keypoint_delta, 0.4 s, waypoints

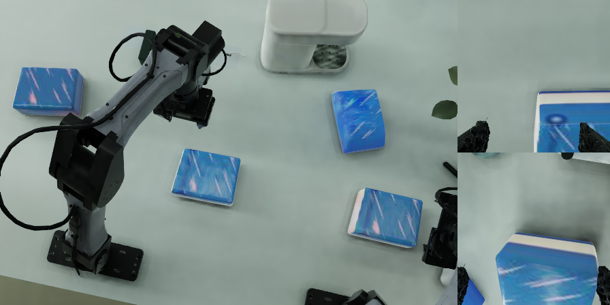R 422 977 68, 3 96 27, -23 27 -94, 94. L -92 967 288, -5 98 -20, 97 0 -24, 66. Camera 1072, 0 98 22, 100 0 0

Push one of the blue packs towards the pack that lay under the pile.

R505515499493509470507493528 L485496504518510514459494504
